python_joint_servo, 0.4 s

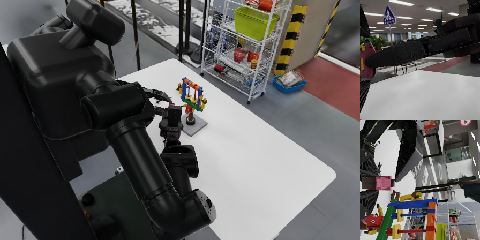R joints 1 -62 51 -130 -38 -8 -7, 325 -6 188, 59 79 -17, 78 -61 -13, 17. L joints -26 67 -83 -134 -57 23 11, 331 4 194, 59 -79 -15, -3 16 -99, 64. Camera -163 -689 924, 45 57 -69, 79 -61 1
right.servo_j([0.014, -1.078, 0.893, -2.263, -0.658, -0.138, -0.119])
right.gripper.move(0.017)
left.servo_j([-0.452, 1.173, -1.443, -2.345, -1.000, 0.394, 0.185])
left.gripper.move(0.064)

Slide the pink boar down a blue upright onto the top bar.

right.gripper.move(0.000)
left.servo_j([-0.438, 1.223, -1.448, -2.369, -1.001, 0.392, 0.215])
